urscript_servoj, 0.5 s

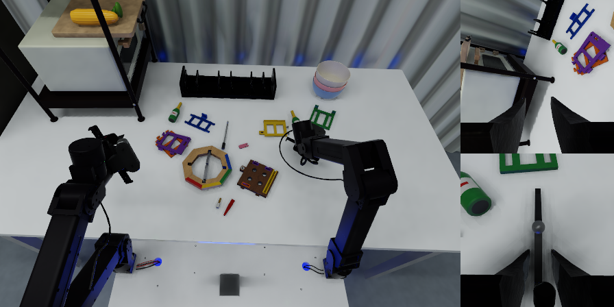R joints 13 109 59 -10 27 37, 425 -295 17, 55 -35 -76, -52 -85 1, 24. L joints 0 34 43 -32 1 69, 262 304 253, 91 -3 -42, -41 -33 -85, 29. Camera -171 4 853, 56 1 -83, 2 -100 1
servoj([0.2247, 1.8997, 1.0303, -0.1808, 0.4757, 0.6430]) # right
rq_move(185) # right
servoj([0.0052, 0.5934, 0.7460, -0.5500, 0.0136, 1.2054]) # left
rq_move(171) # left

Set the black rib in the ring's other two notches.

servoj([0.2223, 1.9081, 1.0314, -0.1656, 0.4610, 0.6387]) # right
rq_move(188) # right
